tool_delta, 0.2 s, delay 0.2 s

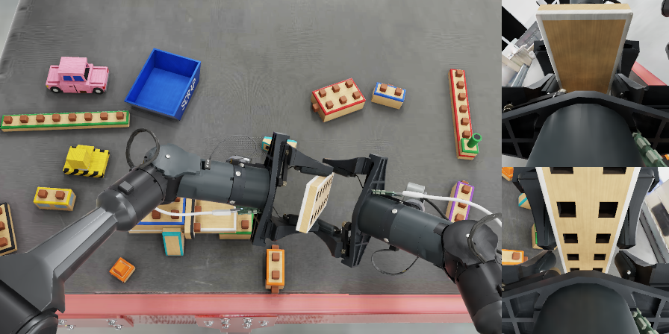R 134 653 297, -66 50 56, 19 -61 77, 76. L 115 627 282, 97 25 -3, -18 62 -77, 63. Camera 840, 3 88 47, 100 -3 0

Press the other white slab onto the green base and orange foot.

R500501495500500500502 L500499498500500500459
